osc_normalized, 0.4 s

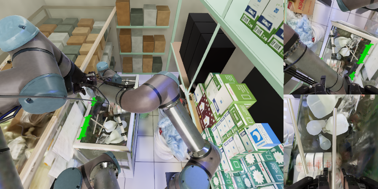R 635 207 22, 0 0 -100, -8 100 0, 26. L 279 172 483, 37 -13 -92, -24 94 -24, 36. Camera -110 -31 894, 66 -2 -75, -2 -100 1

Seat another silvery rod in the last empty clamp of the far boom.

[-0.002, 0.004, -0.002, 0.000, 0.000, 0.000, 0.41, 0.000, 0.000, 0.000, 0.000, 0.000, 0.000, 0.17]
